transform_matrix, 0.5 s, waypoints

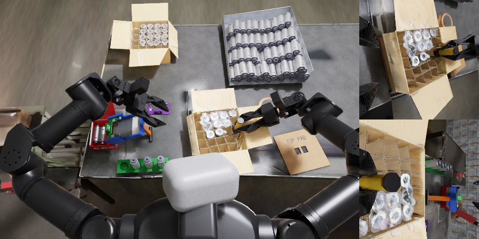R 446 -202 154, -12 83 -54, 99 14 0, 22. L 441 100 245, -10 -73 -67, -99 13 0, 55. Camera -38 29 1153, 46 2 -89, 1 -100 -1
right matrix: -0.080 0.990 -0.117 0.446 0.532 0.142 0.835 -0.202 0.843 0.004 -0.538 0.154; gripper: 0.022
left matrix: -0.092 -0.991 -0.098 0.441 -0.668 0.134 -0.732 0.100 0.738 -0.002 -0.675 0.245; gripper: 0.055

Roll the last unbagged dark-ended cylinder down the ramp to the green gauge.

right matrix: -0.075 0.990 -0.121 0.446 0.539 0.142 0.830 -0.202 0.839 -0.003 -0.545 0.182; gripper: 0.000
left matrix: -0.092 -0.991 -0.098 0.441 -0.668 0.135 -0.731 0.100 0.738 -0.002 -0.675 0.245; gripper: 0.056
